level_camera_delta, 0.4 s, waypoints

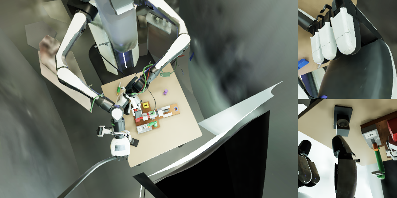R -108 1376 138, 64 77 -6, 9 0 100, 40, tips 43 106 67, 46 41 73, 22 75 5, 35 74 -9, 46 75 -28. L -75 1414 360, 39 88 27, -88 44 -19, 13, tips 39 -93 70, 39 -52 72, 22 -73 14, 36 -74 -2, 51 -73 -16. Camera 1452, 0 96 28, 100 0 0

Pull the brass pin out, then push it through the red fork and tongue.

R500500500500500500506t500499500i500500500 L503500494500500500489t500500500i500500500m500500500
